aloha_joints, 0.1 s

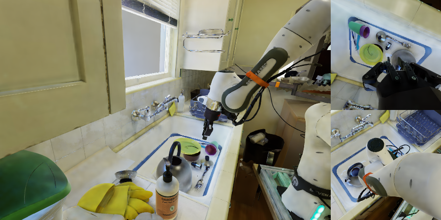R joints -7 -10 -25 -157 -12 158 -26, 381 -220 236, 15 -10 -98, -8 99 -12, 34. Camera 416 559 636, 21 -92 -33, -97 -24 3
[-0.114, -0.175, -0.437, -2.741, -0.205, 2.764, -0.463, 0.39]

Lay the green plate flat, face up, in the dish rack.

[-0.117, 0.061, -0.407, -2.644, -0.437, 2.898, -0.221, 0.38]
